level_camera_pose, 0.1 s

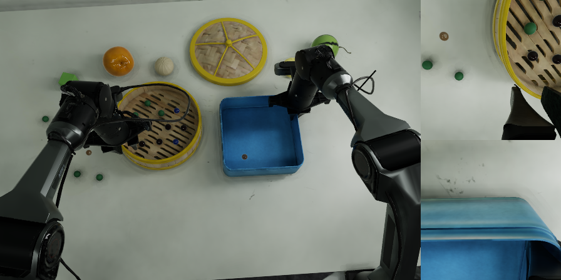R 206 830 381, 1 100 -8, 100 -1 5, 3. L -196 748 267, 7 100 -4, 97 -6 26, 28. Camera 855, -1 94 35, 100 1 0
R551707345501600492600499505003 L451687317507600496597494526028

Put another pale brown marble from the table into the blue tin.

R551707345501600492600499505000 L439686317504600498595497530028
